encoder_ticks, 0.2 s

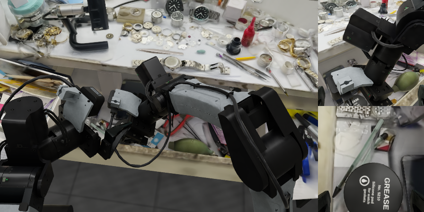R joints 42 117 80 -27 -27 -42, 300 139 52, -1 59 -80, 100 0 -1, 83. L joints 7 26 30 -27 40 15, 221 148 234, 78 -55 -29, -58 -82 -1, 97. Camera -121 0 779, 56 7 -82, 14 -99 1
2522,3379,2960,1736,1745,1570,83,2126,2342,2393,1744,2501,2220,97

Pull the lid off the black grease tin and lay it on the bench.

2526,3384,2955,1748,1757,1595,90,2126,2342,2393,1744,2501,2220,98
